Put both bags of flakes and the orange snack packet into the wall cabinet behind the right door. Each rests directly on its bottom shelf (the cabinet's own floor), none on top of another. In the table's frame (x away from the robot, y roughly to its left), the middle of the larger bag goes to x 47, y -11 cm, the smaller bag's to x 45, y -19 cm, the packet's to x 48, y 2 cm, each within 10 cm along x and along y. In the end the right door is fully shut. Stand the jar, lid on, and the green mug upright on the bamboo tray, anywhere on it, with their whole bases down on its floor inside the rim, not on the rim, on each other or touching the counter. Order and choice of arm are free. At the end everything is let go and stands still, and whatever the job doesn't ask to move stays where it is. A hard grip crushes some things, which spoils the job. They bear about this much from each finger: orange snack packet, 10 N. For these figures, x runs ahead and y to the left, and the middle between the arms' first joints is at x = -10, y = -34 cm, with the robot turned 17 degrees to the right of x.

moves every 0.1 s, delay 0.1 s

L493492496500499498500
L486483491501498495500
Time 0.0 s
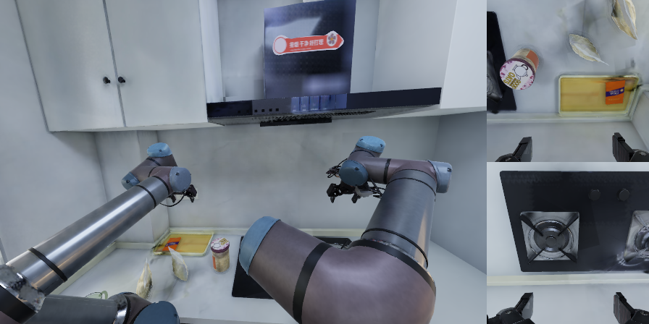C510 R610583423504587548401498511088 L424580437503587550400499507088

L474464482503496491500
L464448474505495488500
L458431468508494486500
L456420464511494485500
L457410464515493486500
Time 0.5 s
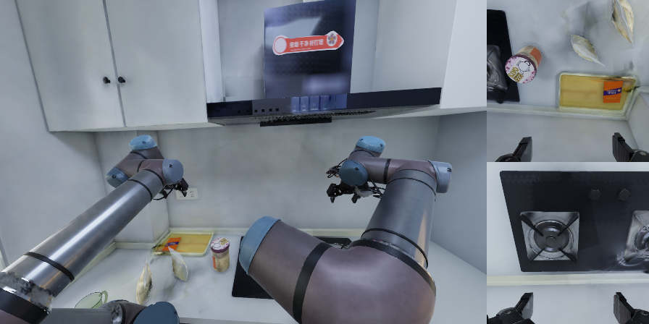C510 R610583423504587548401498511088 L416569432509585553400508503088

L460404465517493487500
L464399469520493490500
L466396472521494492500
L469394477522494495500
L470392480523494497500
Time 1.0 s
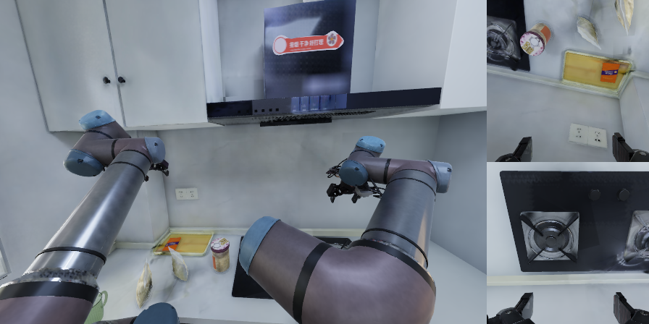C510 R610583423504587548401498511088 L404541422515573567402521499088

L472391484524494500500
L472390487524494501500
L473390491524495504491
L472389493524495505491
L472389497524495507485
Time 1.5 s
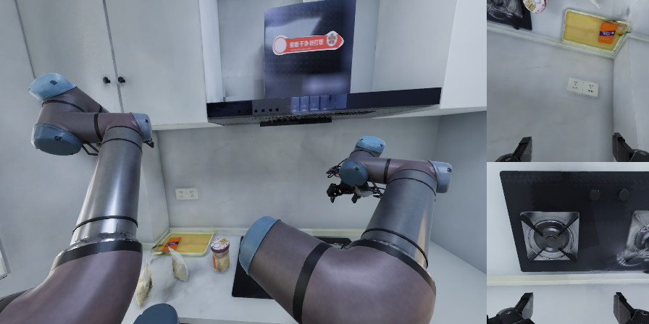C510 R610583423504587548401498511088 L396508418511554584403522498088

L471390500524495508486
L470390504524495509489
L468391507524495510489
L466392512524496511489
L465393516524496511489
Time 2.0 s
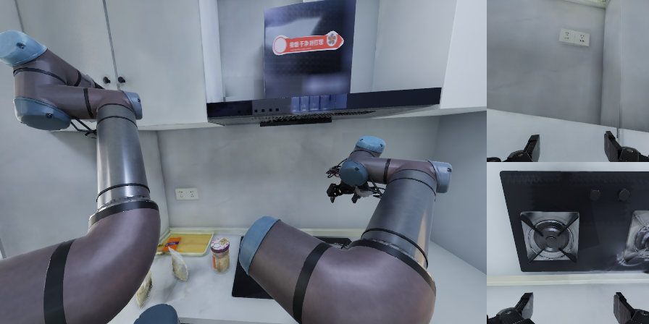C510 R610583423504587548401498511088 L387475418503532595401515498071

L464398517524497512488
L465402518524497512489
L470419514520498510492
L475435511517499509493
L483457507511499506500
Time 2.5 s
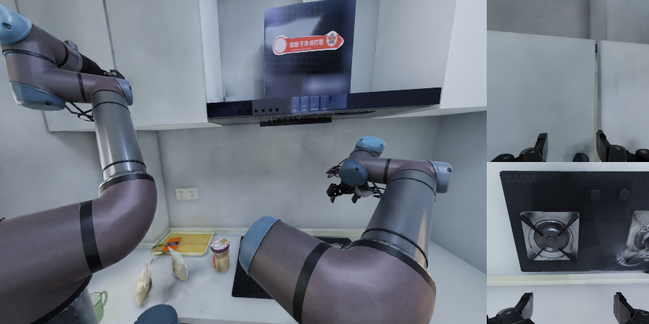C510 R610583423504587548401498511088 L377445423497508600400504497057

L490474504507500504500
L494486502504500502500
L497493501
L498497501
hold
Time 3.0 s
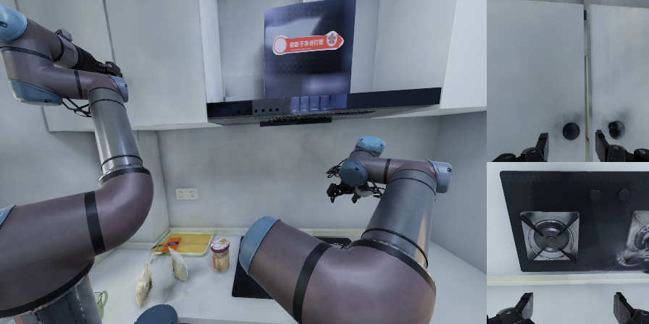C510 R610583423504587548401498511088 L374437425497500600400500497055

hold
hold
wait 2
L500500507
L500500514
L500500523499501500492
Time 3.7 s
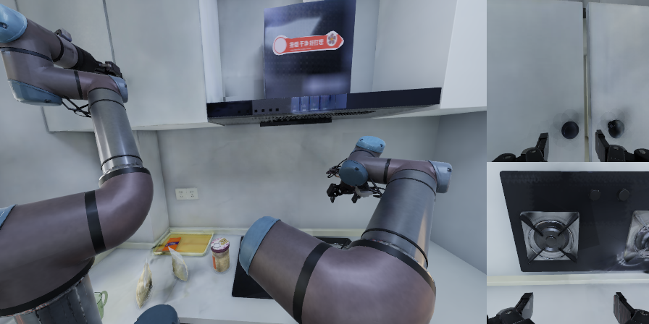C510 R610583423504587548401498511088 L373437425497499600400500497055

L499500530499501500492
L499500530499501500484
L499500528500501500484
L500500520500501500469
L500500513500501500469
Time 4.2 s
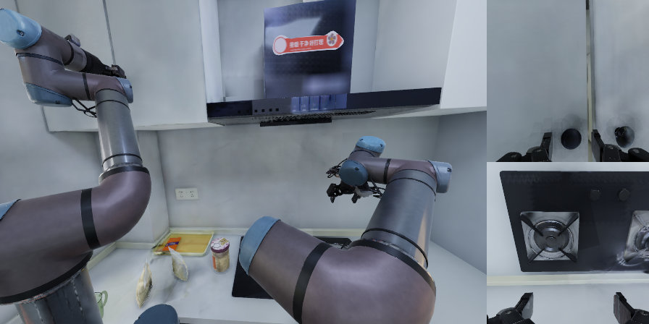C510 R610583423504587548401498511088 L373436433498500600400500498043

L500500507500501500476
L500500503500500500478
L500500493500498500490
L500500483500497500490
L501500466500493500490
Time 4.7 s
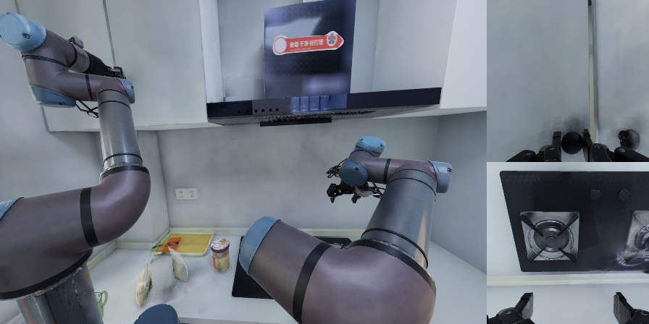C510 R610583423504587548401498511088 L373436434498500600400500498026

L502500450500491500490
L505500438500489500490
L508500431500488500490
L512500430500487500490
L515500431500487500490
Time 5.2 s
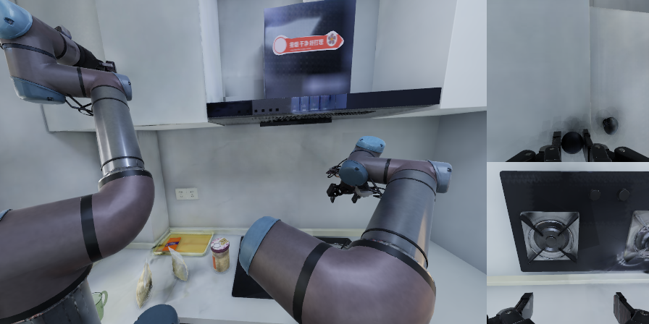C510 R610583423504587548401498511088 L374436420489500599401500489026

L514500443500489500490
L513501454500491500490
L509501469500494500521
L506501481500497500521
L504501490500498500521
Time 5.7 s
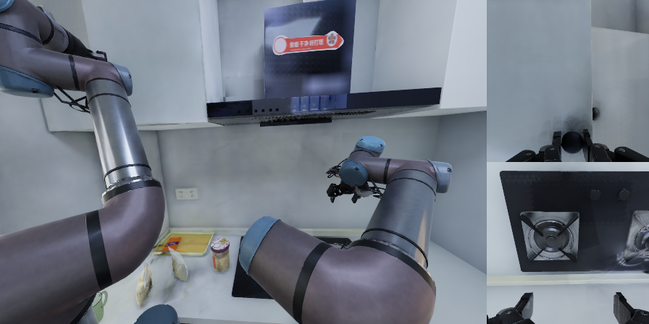C510 R610583423504587548401498511088 L377436404478500598402500478026

L502501495500499500521
L501501497500500500510
hold
hold
hold
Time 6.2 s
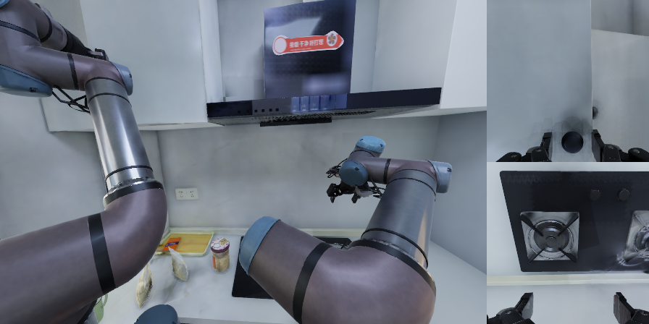C510 R610583423504587548401498511088 L378437402477500597403500477047

hold
hold
hold
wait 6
L503503493504499501500
L505507486508498503500
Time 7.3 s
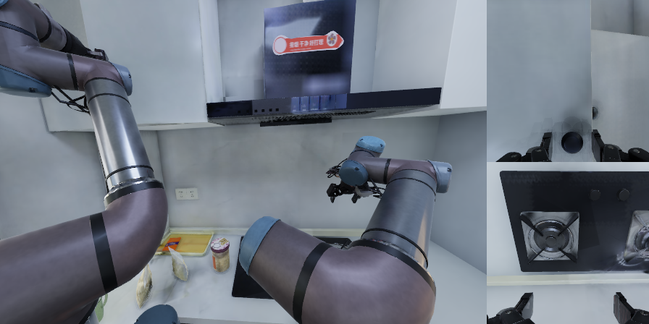C510 R610583423504587548401498511088 L378437402478500597403500478047

L508516469518495506500
L511523454528493509500
L494528461532492519494
L478531471533491529494
L460539485529489539487
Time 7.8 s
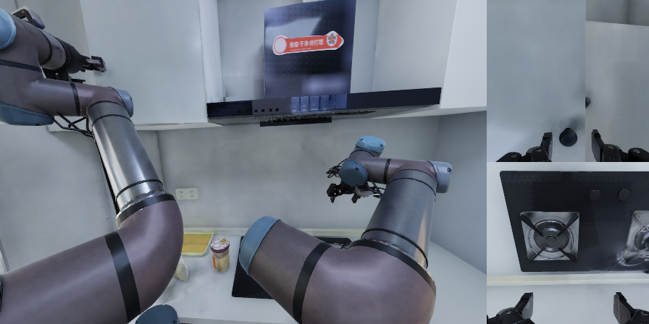C510 R610583423504587548401498511088 L378440395473479594404498472047

L447546496525487546487
L441557505524486551485
L439567511524486554486
L444570526531489551481
L449572540537494549481
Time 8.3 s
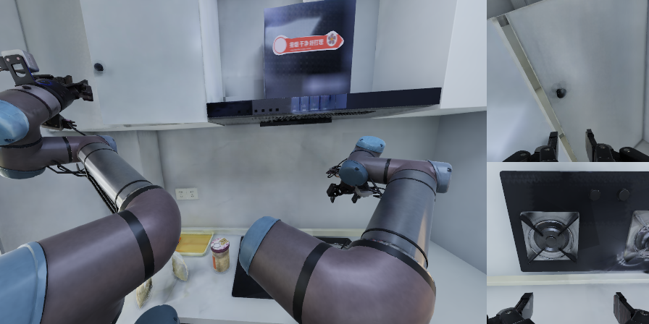C510 R610583423504587548401498511088 L365451394480445581415469458030

L464572557543503540478
L479572572548511532478
L509566576546520520485
L537560576542527509486
L565544562530532498500
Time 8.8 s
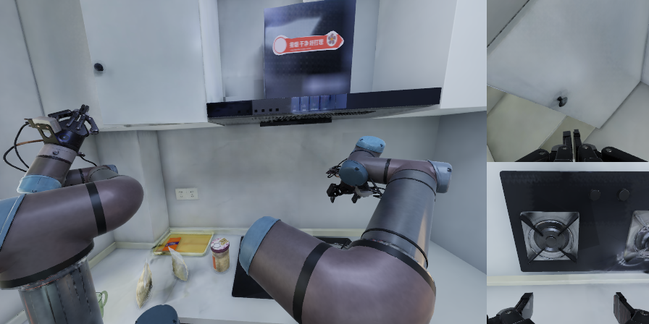C510 R610583423504587548401498511088 L355469410508415553427459445004

L584529549520535491500
L595517532511536488500
L601510519505536487500
L598504502503533489500
L592502492501530492500
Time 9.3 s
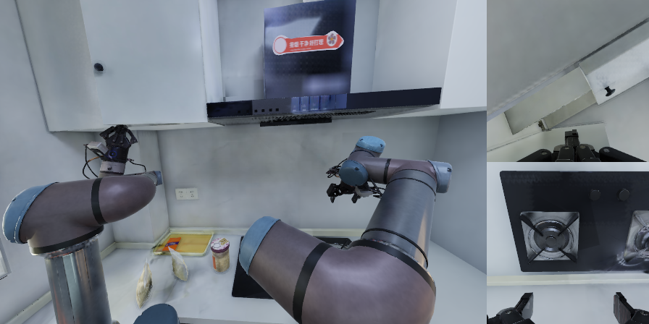C510 R610583423504587548401498511088 L379478424515405529409476467000

L584501481500527496500
L578501473501525498500
L574501466501524501500
L571501461501523502500
L569501458502524503500
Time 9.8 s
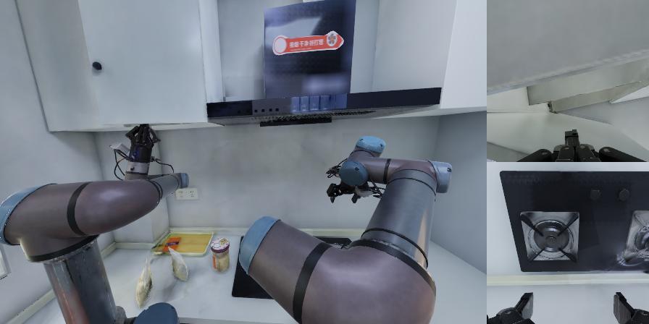C510 R610583423504587548401498511088 L405479419518404524402480494000

L568502458502525503500
L567502460502526503500
L566502461502528503500
L565502463501529503500
L565502465501531503500
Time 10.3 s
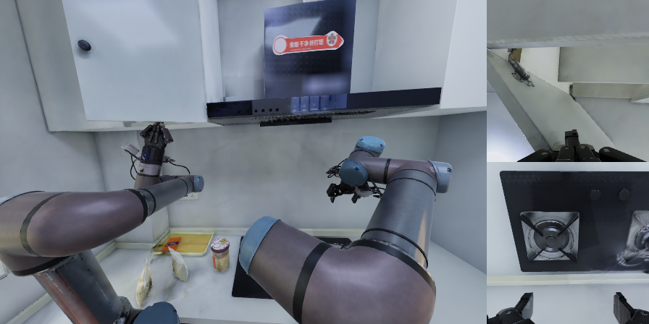C510 R610583423504587548401498511088 L425479408526405516405478520000

L560501468501530503500
L556501471501529503500
L551501474501527502500
L548501476501525502500
L543501480501522502500
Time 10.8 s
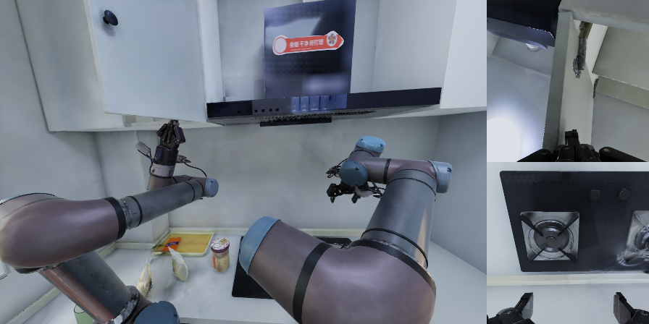C510 R610583423504587548401498511088 L443479399532405506415475547000

L537500483501520501500
L532500485501517501500
L529500487501515501500
L521500490500511501500
L513500493500507501500
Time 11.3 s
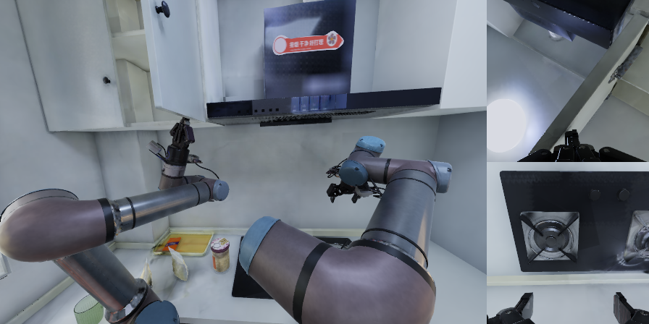C510 R610583423504587548401498511088 L454479394533406499427474563000

L507500496500504501500
L503500498
L502500499
hold
hold
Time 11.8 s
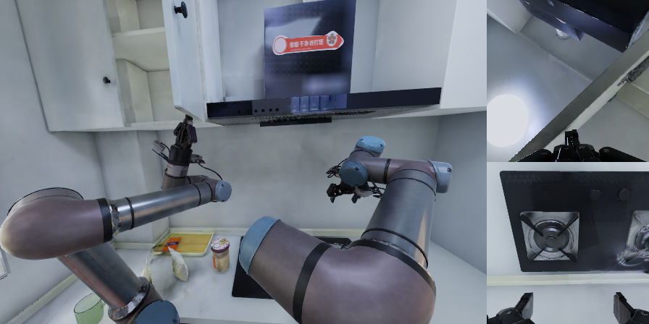C510 R610583423504587548401498511088 L457479393534406497430473566000

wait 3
L488505502498494501500
L477510504495489503500
L470520520484487507500
L465528535473486511500
L478534555462494512500
L492537571455502512500
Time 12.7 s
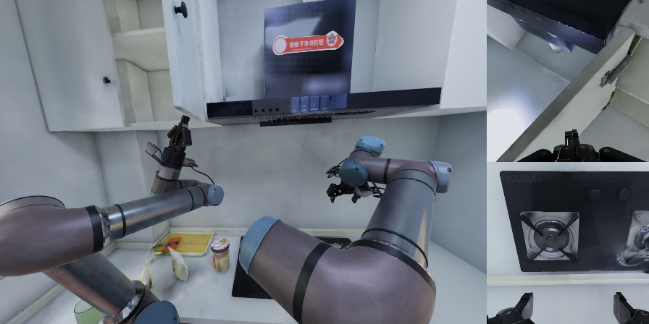C510 R610583423504587548401498511088 L451483397539408510426476563000

L504545581449509509500
L511551586446513506500
L513561586444513502500
L513569585443512500500
L510579580443510497500
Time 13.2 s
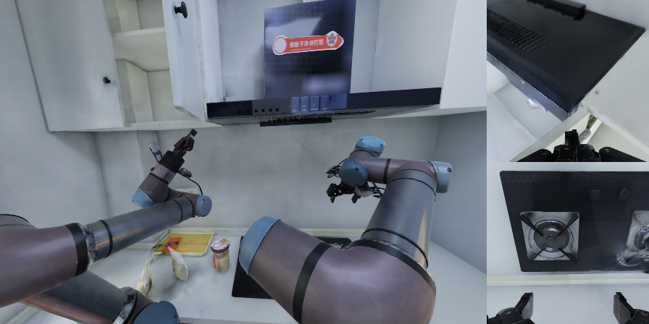C510 R610583423504587548401498511088 L452496420550429550433505574000

L508586576443508496500
L506592570443505494500
L505596565444503493500
L504600559445500492500
L504603555445498492500
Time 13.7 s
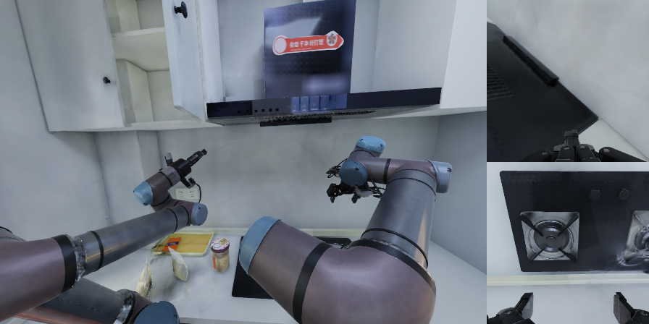C510 R610583423504587548401498511088 L455520442553465577440549563000

L503606548446495492500
L504608543446493492500
L503610535447490493514
L503612528448488494505
L501614519449484497513
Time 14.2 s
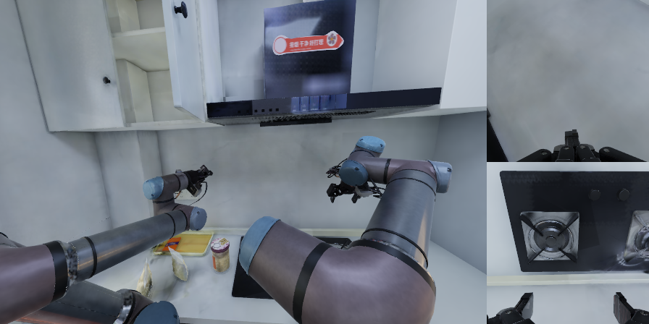C510 R610583423504587548401498511088 L457552457548509587444580523001

L499615512450482499512
L496615502451478503507
L492615494452476507515
L486611483454473513516
L481606474456471518516
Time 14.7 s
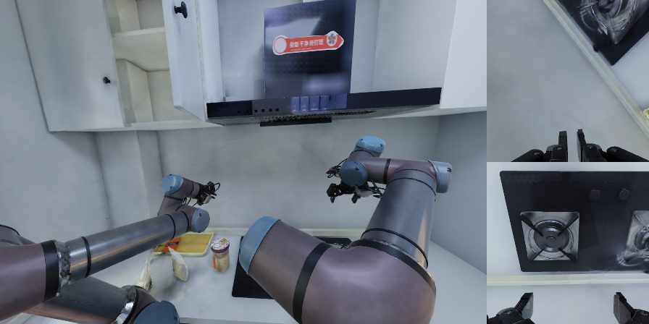C510 R610583423504587548401498511088 L457586461532554578445578469017

L471596465461469526518
L463587459466468532516
L452575455474468539518
L444565454481470545517
L437555457490474550518
